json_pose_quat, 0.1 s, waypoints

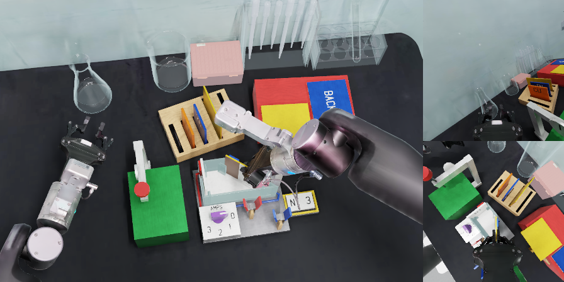R 493 -53 91, 25 40 -88, 84 -54 -1, 4. L 578 248 129, 96 -28 -8, -29 -88 -36, 23. Camera 96 35 1084, 42 -2 -91, -4 -100 0
{"right": {"position": [0.493, -0.053, 0.091], "rotation": [0.118, -0.853, -0.463, -0.211], "gripper": 0.004}, "left": {"position": [0.578, 0.248, 0.129], "rotation": [0.030, -0.696, 0.238, -0.677], "gripper": 0.023}}

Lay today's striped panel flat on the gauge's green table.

{"right": {"position": [0.493, -0.053, 0.121], "rotation": [0.116, -0.850, -0.465, -0.216], "gripper": 0.000}, "left": {"position": [0.550, 0.202, 0.158], "rotation": [-0.051, -0.665, 0.353, -0.656], "gripper": 0.022}}
